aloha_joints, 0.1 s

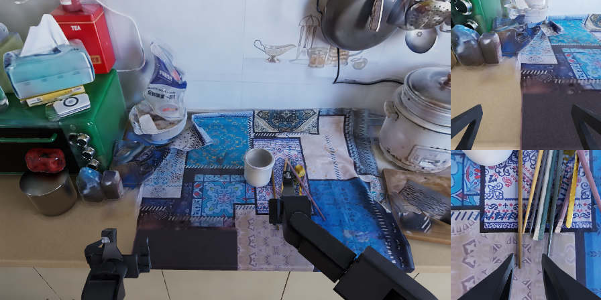R joints -47 27 58 -84 -48 -45 67, 555 -184 51, 47 -1 -88, -1 -100 1, 31. L joints -3 -5 2 114 6 0 -42, 438 231 97, 94 -1 -35, 0 -100 2, 100. Camera -2 -21 872, 70 1 -71, 1 -100 1
[-0.046, -0.092, 0.036, 1.991, 0.113, 0.009, -0.737, 1.00, -0.814, 0.473, 1.009, -1.470, -0.833, -0.791, 1.169, 0.31]

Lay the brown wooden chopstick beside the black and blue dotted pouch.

[-0.046, -0.092, 0.036, 1.991, 0.113, 0.009, -0.737, 0.99, -0.802, 0.456, 1.008, -1.450, -0.844, -0.786, 1.149, 0.33]
